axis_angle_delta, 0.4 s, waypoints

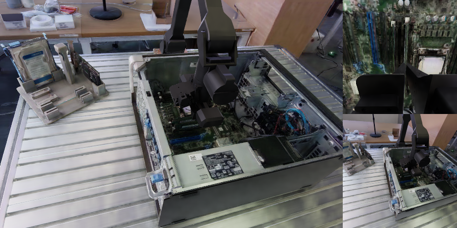R 281 160 60, 1 -1 -100, -84 -54 0, 0. Camera 719 168 504, -68 -12 -72, -29 95 11

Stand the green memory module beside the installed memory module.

position: -0.1 -0.1 -0.1; rotation: -0.95 -0.06 0.30 0.5; gripper: 1.5
